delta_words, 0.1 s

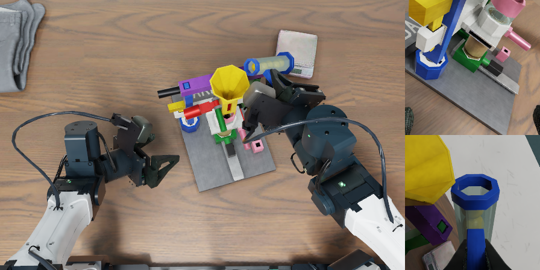R 128 641 333, -32 21 92, 45 -82 35, 12. L -87 806 248, 77 46 44, 63 -41 -66, 90. Camera 925, 0 95 33, 100 0 0

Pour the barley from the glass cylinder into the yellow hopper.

R left 10 up 18 near 5 tipaway 2 ccw 3 tipleft 2 close 12 L right 0 tipaway 0 open 1
